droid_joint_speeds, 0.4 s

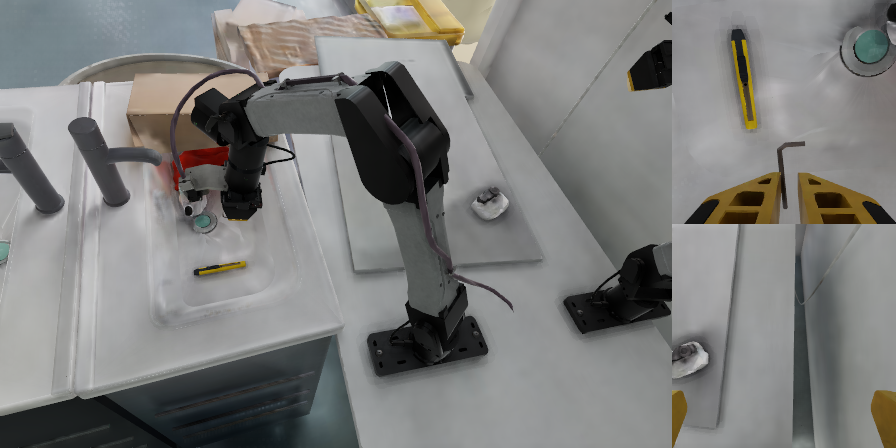R joints -13 77 98 -84 -6 -12, 275 -240 310, 45 1 -89, 1 -100 -1, 94. L joints 40 119 87 -52 -10 -48, 303 484 44, -2 21 -98, 100 -2 -2, 7. Camera -171 467 663, 55 -22 -81, -22 -97 11

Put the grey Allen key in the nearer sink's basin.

[0.00, 0.00, 0.00, 0.00, 0.00, 0.00, 0.00, -0.01, 0.20, -0.27, 0.47, -0.03, -0.09, 1.00]
